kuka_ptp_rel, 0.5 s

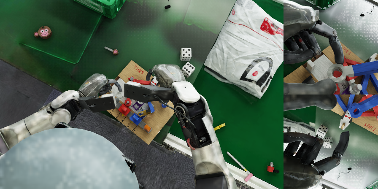R joints -52 -1 48 -78 30 47 17, 414 22 213, -17 26 -95, 81 59 1, 37, tips 93 96 104, 39 148 135, 15 103 70, -4 109 76, -20 104 68. L joints -3 14 -29 -100 -32 1 16, 354 115 143, 24 -72 -65, -97 -19 -15, 23, tips 93 -108 96, 40 -139 132, 15 -102 70, -3 -112 70, -17 -107 70. Camera 141 -94 1157, 24 13 -96, 47 -88 0

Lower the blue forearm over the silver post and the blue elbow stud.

R: PTP_REL {A1 -0.21, A2 -0.19, A3 0.41, A4 0.01, A5 -0.48, A6 -0.30, A7 0.15}
R: GRIP(41.5)
L: PTP_REL {A1 -0.88, A2 -0.97, A3 -0.82, A4 1.00, A5 -0.45, A6 0.07, A7 -0.65}
L: GRIP(0.0)
